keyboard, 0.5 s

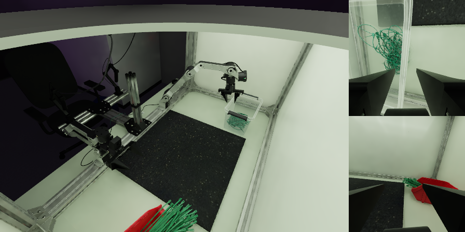R -179 643 447, 86 6 -50, -50 -11 -86, 88. L 395 678 963, 19 98 -11, -85 22 49, 50. Camera 820, 0 64 76, 100 0 0

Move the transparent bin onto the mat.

L> d1 f1 x50
